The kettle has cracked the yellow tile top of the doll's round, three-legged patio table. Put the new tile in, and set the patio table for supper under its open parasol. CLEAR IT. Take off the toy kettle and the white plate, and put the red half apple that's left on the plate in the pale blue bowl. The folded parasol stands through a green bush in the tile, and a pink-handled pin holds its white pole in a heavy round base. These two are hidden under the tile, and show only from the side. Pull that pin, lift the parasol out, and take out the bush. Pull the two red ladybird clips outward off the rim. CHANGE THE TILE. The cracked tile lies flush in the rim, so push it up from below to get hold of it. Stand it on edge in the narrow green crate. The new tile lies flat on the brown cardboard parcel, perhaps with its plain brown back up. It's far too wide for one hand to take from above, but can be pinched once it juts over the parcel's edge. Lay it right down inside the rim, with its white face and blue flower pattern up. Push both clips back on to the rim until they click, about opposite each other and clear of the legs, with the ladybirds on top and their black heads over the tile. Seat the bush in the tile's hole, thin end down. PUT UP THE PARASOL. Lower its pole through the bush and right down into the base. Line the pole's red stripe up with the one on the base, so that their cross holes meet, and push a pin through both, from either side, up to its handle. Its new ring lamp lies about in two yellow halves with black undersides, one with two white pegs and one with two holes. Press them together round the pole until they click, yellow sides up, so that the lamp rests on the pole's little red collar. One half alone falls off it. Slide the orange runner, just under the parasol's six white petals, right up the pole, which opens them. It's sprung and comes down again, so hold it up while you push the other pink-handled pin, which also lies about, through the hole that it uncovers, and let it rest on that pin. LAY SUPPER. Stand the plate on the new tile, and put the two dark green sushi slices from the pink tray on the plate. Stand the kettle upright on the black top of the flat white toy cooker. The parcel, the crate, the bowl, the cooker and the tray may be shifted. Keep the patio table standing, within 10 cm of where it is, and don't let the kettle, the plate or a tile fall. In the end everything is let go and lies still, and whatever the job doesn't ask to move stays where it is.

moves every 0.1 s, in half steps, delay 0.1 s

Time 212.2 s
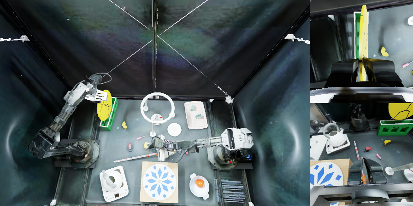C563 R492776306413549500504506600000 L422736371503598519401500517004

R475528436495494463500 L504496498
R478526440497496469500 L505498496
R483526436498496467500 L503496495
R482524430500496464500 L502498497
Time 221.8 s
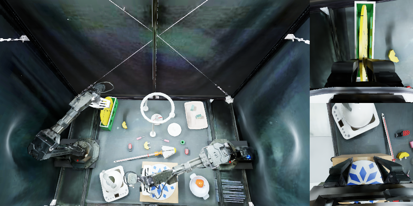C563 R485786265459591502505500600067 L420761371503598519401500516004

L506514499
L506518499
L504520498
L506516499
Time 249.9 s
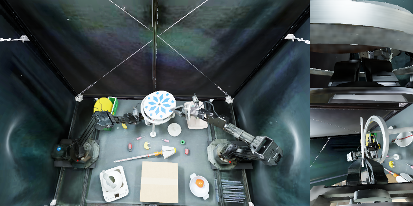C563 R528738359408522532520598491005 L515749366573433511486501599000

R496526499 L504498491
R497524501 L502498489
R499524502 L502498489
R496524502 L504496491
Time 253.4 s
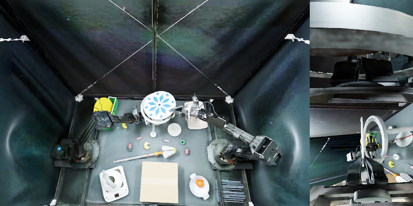C563 R528739359408522532520598491005 L516748366573432508489500599000

R497522501 L496516514
R497520501 L495516518
R497522501 L496516517
R496522502 L496516517
R496522502 L494516516
R496522502 L496516517
R499522502 L496516517
R497522501 L496516517
R499516502 L494518516
R497516501 L496518514
R497512501 L496514514
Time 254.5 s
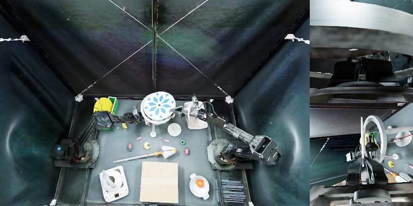C563 R528740359408522532520597490005 L516748366573432508489500599000

R498514499 L494512516
R499512502 L494514516
R499512502 L494512516
R500512500 L494512516
R498512499 L494512516
R497512501 L494514516
R499514502 L494512516
R498512499 L496514514
R499512502 L494514516
R497512501 L494512516
R498512499 L494512516
R500512500 L494512516
R496514502501498498497 L494512516
R493518503 L494512516
R494524506 L494514516
R497530508498500496497 L494514516
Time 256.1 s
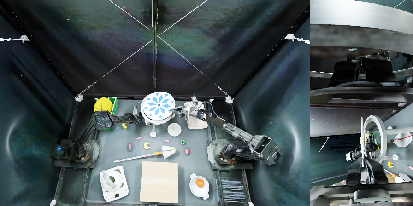C563 R527741359408522532520598492005 L516749366573432508489500599000

R500528507 L496510514
R499524504 L496508514
R502522504 L495506511
R501524503 L494506513
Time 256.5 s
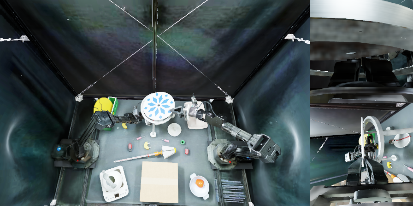C563 R527743360408523532521597492005 L516749366573432508489500599000

R501524503 L494506513
R501524503 L496508514
R502524501 L494508513
R502526501 L494508513
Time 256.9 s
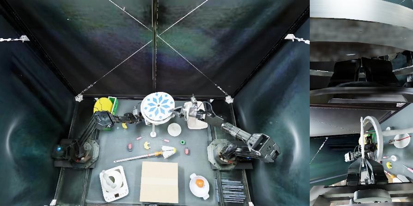C563 R527744360408522532521598492005 L516749366573432508489500599000

R503524499 L496508514
R502522501 L496508514
R502520501 L494506516
R502522501 L496506514
R502522501 L494506513
R501520498 L495510511
R502520501 L495506511
R502522501 L495506511
R503522499 L496506514
R502522501 L495502511
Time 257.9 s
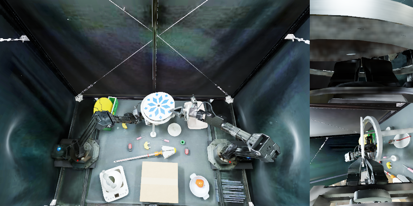C563 R527744360408522532520598492005 L516749366573432508489500599000

R502520501 L496504509
R501520498 L497502505
R500520500 L498504503
R500522500 L498502503
R502520501 L498502506
R502522501 L498502503
R502522501 L497500505
R501522498 L498502503
R502520501 L498502506
R502520501 L497500505
R502522501 L497500505
R500522500 L498502506
R500520500 L497500505
R502522501 L498500503
R500520500 L497502505
R500522500 L497500505
R502522501 L497502505
R500518500498500496537 L498502506
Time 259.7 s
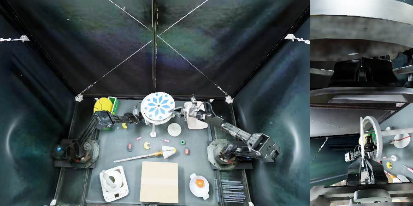C563 R527744360408522532520598492005 L516750367573432509488500599000

R498514499498500496537
R501510503499500497526
R499502504498500499507
hold
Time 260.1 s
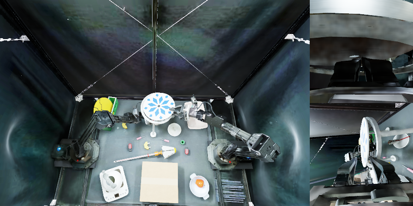C563 R528745360408522532521597492040 L515750367573433509488500599000

hold
hold
hold
R501502503
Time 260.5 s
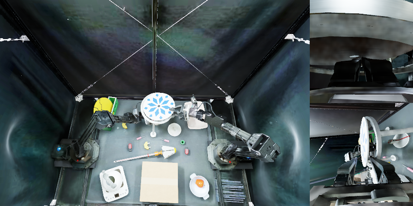C563 R527744360408523532521597491040 L515750367573433509488500599000

R502502501
R508506498
R515510496498500499500
R524508489
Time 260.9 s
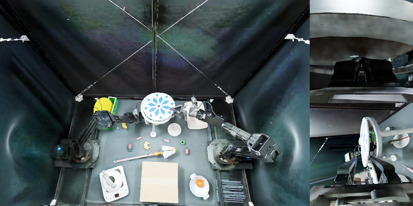C563 R528744360408522532521597492040 L515750367573433509488500599000

R530506487
R532500488
R532496488
R532494488 L497496501
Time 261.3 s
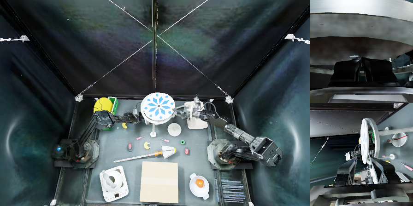C563 R532742358408522532520598491040 L515750367573433509488500599000

R532488485497500498500 L496494499
R527484489 L492502504
R523484491499500497500 L488512507502498501500
R515490496 L487516506
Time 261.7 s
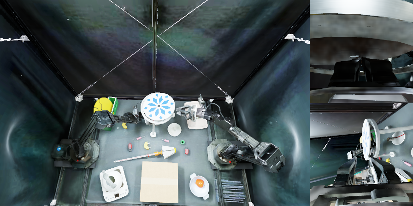C563 R537738357408522532520597490040 L515750367573432509488500599000

R509494497 L486522507
L487520506
L489522502
L489524502498500503500
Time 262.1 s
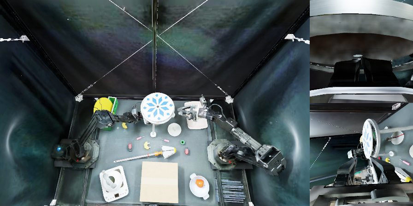C563 R539737356408523532521597491040 L513752368573432509488500599000

L490526501
L488520499498498506500
L491514496499498509500
L493514493498500511500
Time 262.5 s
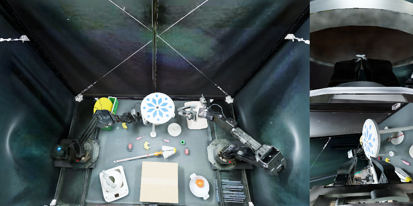C563 R539737356408523532521597491040 L512755369574434510487501599000

L494512491499500512500
L494506491500500507500
L494502491500500507500
L496500492
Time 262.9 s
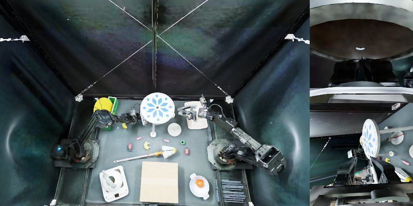C563 R539737356408523532521597490040 L511759368578438512487502599000

L496496492
L497494493
L497496493
L497492493
L499492494
L499492494
L499492494
L497492493
L497492493
L497492493
L497492493
L499492494
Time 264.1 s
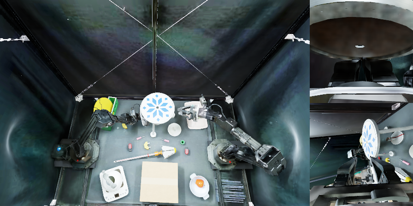C563 R539737356408523532521597490040 L511760368579440512486502599000

L499494494
L499496494
hold
L501498496
L501498496
L499496497
L499494497
hold
L499496497
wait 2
R499502494504496498516 L500500493499500504500
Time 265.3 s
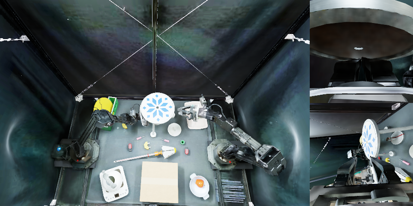C563 R539737356408523532521597490040 L510759368579440511486501599000

R498506484507494493516 L499502490497500508500
R498520470514490486509 L495508482493498517500
R502532458518486481500 L488512478491494525500
R503544442522478474500 L481520468490492534500
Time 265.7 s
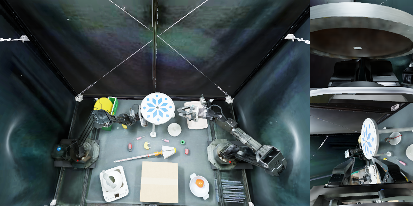C563 R539739354408526530526597496056 L509759367583446514485502599000

R507552440524476471500 L475522462488492540500
R509556439525476469500 L466532461487492544500
R511556440525474469500 L462534460487490544500
R513556441528474468500 L458538458490490544500
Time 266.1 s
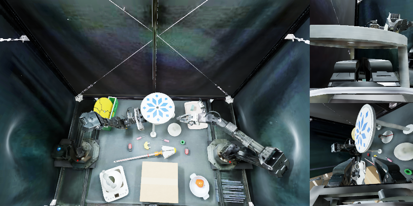C563 R540746345410537522541590514056 L504762361592468522478504598000

R514556442527474470500 L458538455491494542500
R516556443529472471500 L456542454491494542500
R519556446528472473500 L455542456491494542500
R520556448528472473500 L454544453491496539500
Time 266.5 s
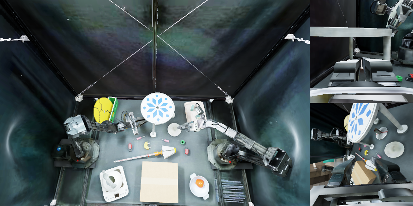C563 R542754336414549516551578537056 L495767354596493528472502596000

R522556449528470473500 L454544453492498538500
R524556449528470473500 L453544455493500536500
R526556450527470474500 L453546455493500536500
R528554454527468474500 L453544455493500536500
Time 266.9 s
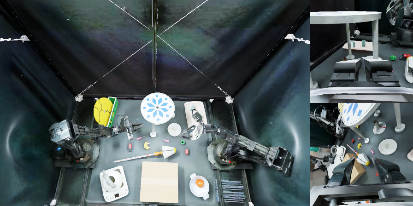C563 R546762327420560510554561558056 L487772346595514529471499596000

R529554457527468474500 L454544453493502536500
R532556459525468476500 L453544455491504535500
R533558457527468477500 L453546455492504533500
R535554461527468477500 L453546455492504533500
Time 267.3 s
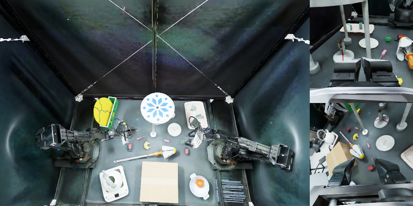C563 R550770320428569506548543576056 L478777339590533527472496596000

R534552463527466477500 L453546452490506534500
R537554467527466477500 L453544452490508534500
R537552467526466479500 L452544453490506534500
R538552468526466479500 L452544453490508534500
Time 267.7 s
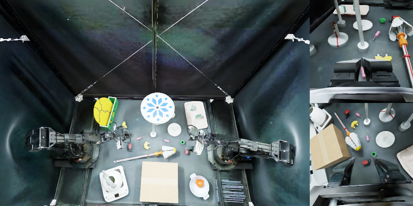C563 R556777314436577504535524590056 L469781331584550523477495597000

R539550471525464481500 L453542452486508532500
R538546475524466482500 L457534460487506530500
R535542480523472484500 L463524466488504528500
R529534486516478487500 L467502492491496521500
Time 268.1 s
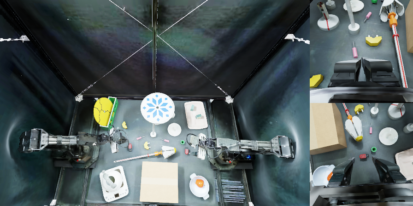C563 R561784310444583504518507598056 L461786324576564515483498598000

R521526490511484491500 L471482522497486515500
R514518497506492494500 L483460547504482505500
R509512497502496497500 L491448561507478497500
R507510497 L493444565504476493500
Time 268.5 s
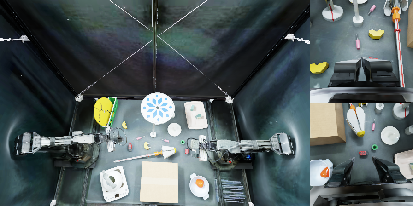C563 R564787308447584505510501599056 L455781327571568518476499597000

R507510497 L501462546503484495500
R507510497 L499462545502482494500
R507510497 L494454549502480494500
R505510496 L489442560503476492500
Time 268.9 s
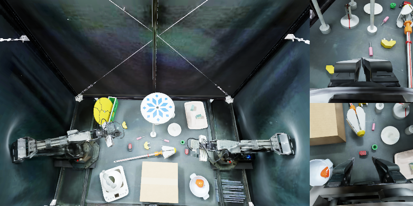C563 R564787308447584505510501599056 L453773335572563528465498594000

R507510497 L495456547502482494500
R505508496 L493458546502482494500
R505510496 L490450548503480492500
R507510497 L484440557504476491500
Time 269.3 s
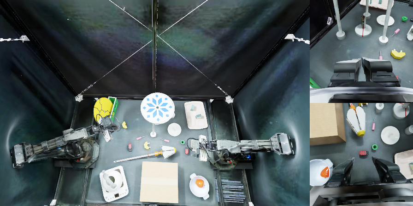C563 R564787308447584505510501599056 L450765343572558538454499589000

R507510497 L490456544502480494500
R507510497 L489456546503480492500
R507510497 L487452544504482493500
R507510497 L483450547504480493500
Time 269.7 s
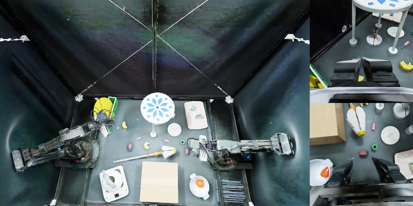C563 R564787308447584505510501599056 L446756350570553548444499583000

R507512497 L487458542502482494500
R506510499 L498474528499490497500
R505510496 L499480523499492497500
R504510498 L500482522499492497500
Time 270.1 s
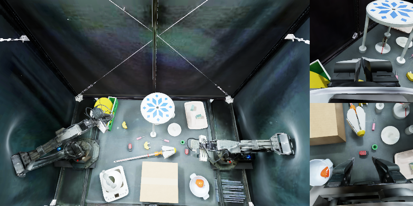C563 R564787308447584505510501599056 L442750355568548556436500577000

R506510499 L499480523500492500500
R507510497 L500482522500492500500
R506510499 L501484520500492500500
R507510497 L503486521498494499500
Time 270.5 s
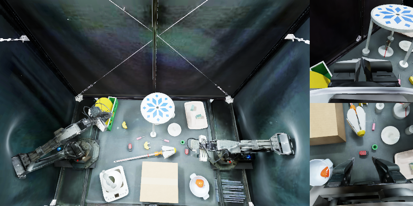C563 R564787308447584505510501599056 L441746357566546559433500575000

R507510497 L504488519500496500500
R504510498 L504488519498494499500
R506510499 L505490518
R506510499 L507492514
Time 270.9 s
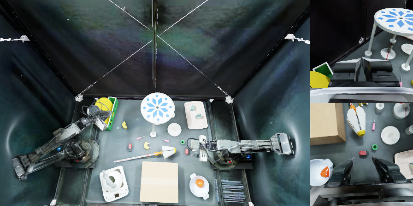C563 R564787308447584505510501599056 L440745358565545561431500573000

R507510497 L508496513
R506510499 L509500511
R504510498 L509500511
R507510497 L509498511
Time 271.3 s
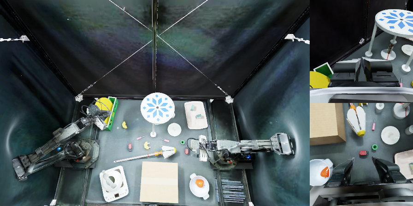C563 R564787308447584505510501599056 L439744358565544562431501572000

R504510498 L511500509
R504510498 L512498511
R506510499 L509498511
R506510499 L512498511
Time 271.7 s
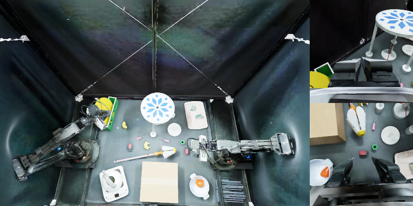C563 R564787308447584505510501599056 L439744359565544562431500572000

R506510499 L511500509
R507510497 L511498509
R506510499 L511500509
R506510499 L512500511
R506510499 L512500511
R506510499 L512502511
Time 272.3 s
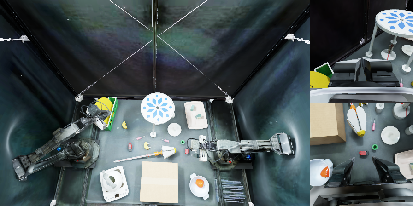C563 R564787308447584505510501599056 L439744359565544562431501572000

R506510499 L512500511
R506510499 L511498509
R506510499 L511498509
R506510499 L512500511
R507510497 L512500511
